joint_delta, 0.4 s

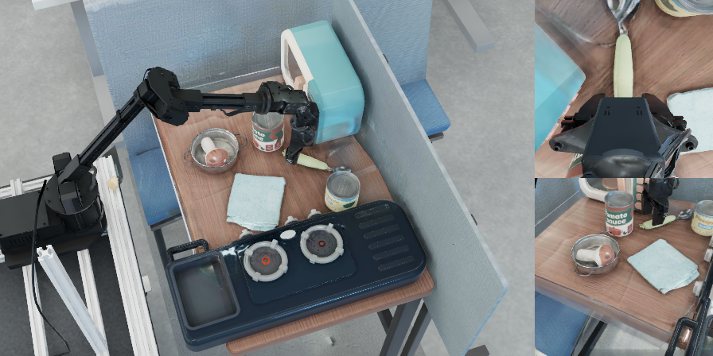R joints 0 43 -23 3 69 37, 445 5 37, -2 1 -100, -63 -78 0, 39. Camera 143 -790 1281, 15 51 -85, 95 -30 -1

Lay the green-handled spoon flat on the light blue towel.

R500536510503461502499
